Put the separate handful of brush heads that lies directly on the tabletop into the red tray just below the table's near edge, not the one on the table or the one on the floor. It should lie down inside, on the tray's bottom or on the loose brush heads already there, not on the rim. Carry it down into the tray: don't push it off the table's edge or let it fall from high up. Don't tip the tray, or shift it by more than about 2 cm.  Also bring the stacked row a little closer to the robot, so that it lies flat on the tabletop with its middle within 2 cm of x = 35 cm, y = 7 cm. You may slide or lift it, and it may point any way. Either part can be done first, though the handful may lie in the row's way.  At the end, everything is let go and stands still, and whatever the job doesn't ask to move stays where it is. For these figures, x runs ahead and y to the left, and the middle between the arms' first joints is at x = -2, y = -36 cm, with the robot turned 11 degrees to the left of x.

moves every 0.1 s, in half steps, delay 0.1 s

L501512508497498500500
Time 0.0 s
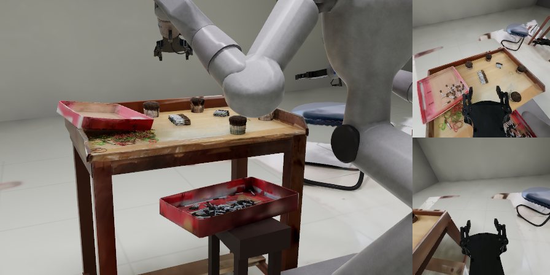C515 R594559697446525580583503555071e666556573 L472530585500557582600497503071e517532481

L501522517496496499500
L505546534490492499500
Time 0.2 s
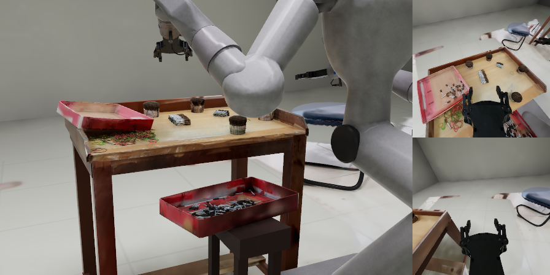C515 R594559697446525580583503555071e666556573 L472532586499558581600497504071e517533482

L508568546487488500500e494510519
L514584560484486497500e492520533
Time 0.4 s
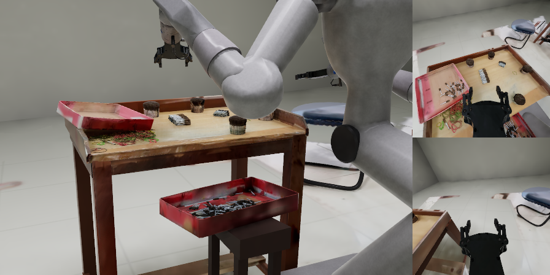C515 R594559697446525580583503555071e666556573 L472539591494562578599497510071e517534484

L513596564480484499500
L514594573481484497500
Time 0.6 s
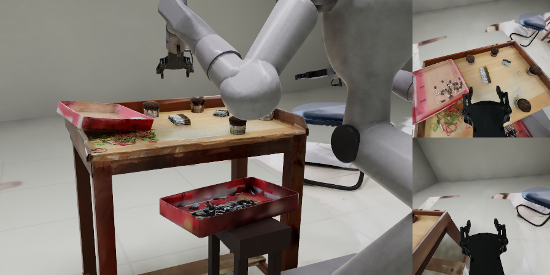C515 R594559697446525580583503555071e666556573 L473550597488568572598498517071e516536488

L515594574483484496500
L510594562479486500500
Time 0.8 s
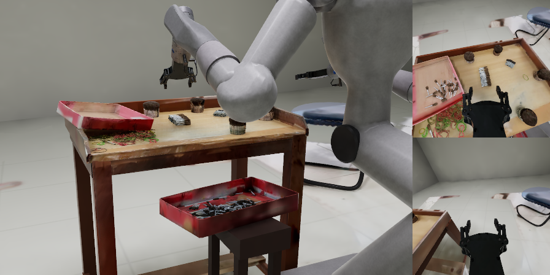C515 R594559697446525580583503555071e666556573 L474556603486571569597497522071e514537492

L511588557480488499500
L507558541487492500500
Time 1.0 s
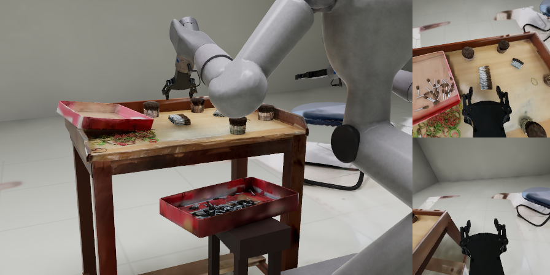C515 R594559697446525580583503555071e666556573 L475568610482577561596499529071e510537498

L503534527493494499500
L504516514
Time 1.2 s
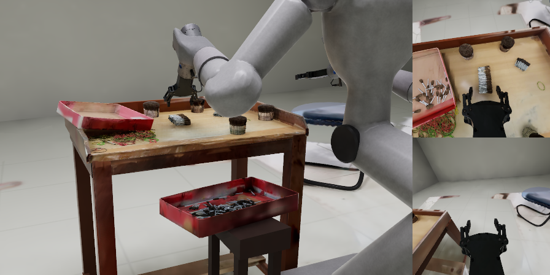C515 R594559697446525580583503555071e666556573 L475572613481579559595500531071e509537501

L503504505
hold
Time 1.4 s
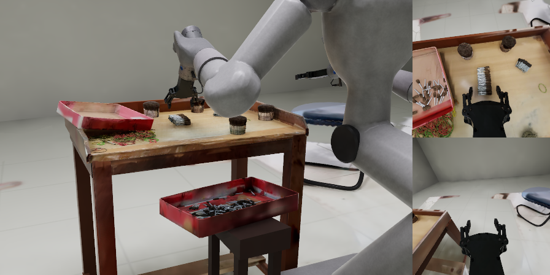C515 R594559697446525580583503555071e666556573 L475572614481579558595500532071e509538502

hold
hold
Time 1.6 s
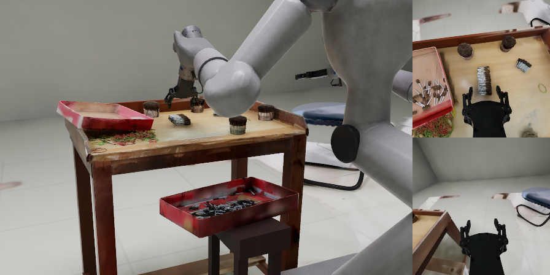C515 R594559697446525580583503555071e666556573 L475572614481579558595500532071e509538502

L499514507
L498526514
L495544524500502500500e481484507
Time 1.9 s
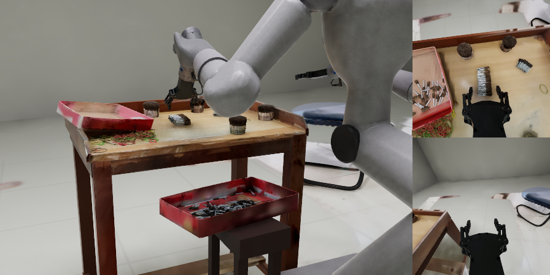C515 R594559697446525580583503555071e666556573 L475574615481579558595500532071e508537503

L492554533e474482515
L486548525
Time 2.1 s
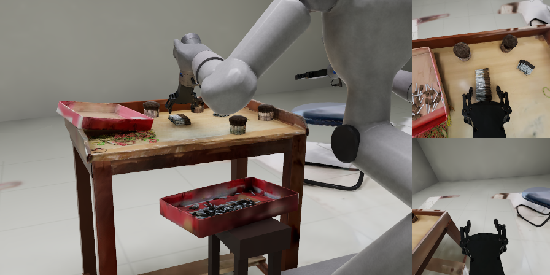C515 R594559697446525580583503555071e666556573 L474580619481579559595499531071e506536504

L492532522
L496520517
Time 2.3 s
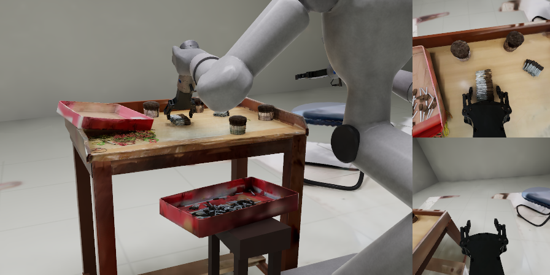C515 R594559697446525580583503555071e666556573 L473584621481579558595500531071e505536506

L498516514
L499508507e487488502
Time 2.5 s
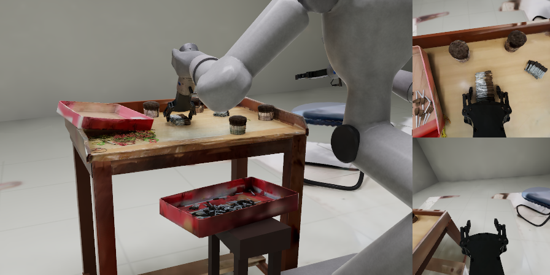C515 R594559697446525580583503555071e666556573 L473585622481579558595500531071e505536507

Le487486497
L494498498
